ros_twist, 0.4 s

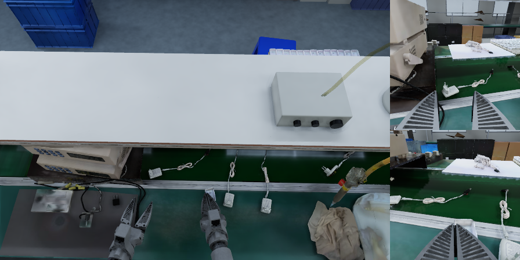R 371 7 58, 87 19 -47, 21 -98 -1, 1. L 312 265 149, 91 -18 -37, -19 -98 1, 61. Camera 67 43 1278, 46 2 -89, 3 -100 0

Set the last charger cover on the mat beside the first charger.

right_twist: {linear: {x: -0.029, y: 0.027, z: -0.043}, angular: {x: 0.00, y: 0.00, z: 0.00}}
right_gripper: {position: 0.000}
left_twist: {linear: {x: -0.002, y: -0.001, z: -0.002}, angular: {x: 0.00, y: 0.00, z: 0.00}}
left_gripper: {position: 0.062}
